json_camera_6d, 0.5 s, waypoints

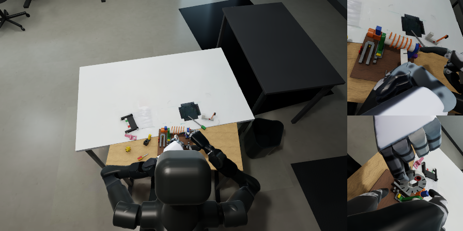R 56 143 1159, -82 21 53, -35 -92 -17, 65, tips -23 93 167, -25 177 179, -27 98 112, -47 103 114, -64 103 107. L 21 149 1164, 20 -23 95, 92 -28 -26, 10, tips 47 115 157, 49 152 160, 42 111 103, 62 113 95, 77 117 89. Camera 1272, 0 -52 -85
{"right": {"position": [0.056, 0.143, 1.159], "rotation": [-0.449, 0.322, -0.834, -0.346, -0.923, -0.171], "gripper": 0.065, "thumb": [-0.023, 0.093, 0.167], "index": [-0.025, 0.177, 0.179], "middle": [-0.027, 0.098, 0.112], "ring": [-0.047, 0.103, 0.114], "little": [-0.064, 0.103, 0.107]}, "left": {"position": [0.021, 0.149, 1.164], "rotation": [-0.329, -0.932, -0.152, 0.923, -0.283, -0.260], "gripper": 0.010, "thumb": [0.047, 0.115, 0.157], "index": [0.049, 0.152, 0.160], "middle": [0.042, 0.111, 0.103], "ring": [0.062, 0.113, 0.095], "little": [0.077, 0.117, 0.089]}}

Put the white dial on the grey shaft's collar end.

{"right": {"position": [0.049, 0.144, 1.161], "rotation": [-0.442, 0.314, -0.840, -0.331, -0.928, -0.172], "gripper": 0.071, "thumb": [-0.023, 0.093, 0.167], "index": [-0.025, 0.177, 0.179], "middle": [-0.027, 0.098, 0.112], "ring": [-0.047, 0.103, 0.114], "little": [-0.064, 0.103, 0.107]}, "left": {"position": [0.027, 0.154, 1.161], "rotation": [-0.323, -0.933, -0.157, 0.924, -0.274, -0.267], "gripper": 0.000, "thumb": [0.047, 0.114, 0.157], "index": [0.049, 0.152, 0.160], "middle": [0.042, 0.111, 0.103], "ring": [0.062, 0.113, 0.095], "little": [0.077, 0.117, 0.089]}}
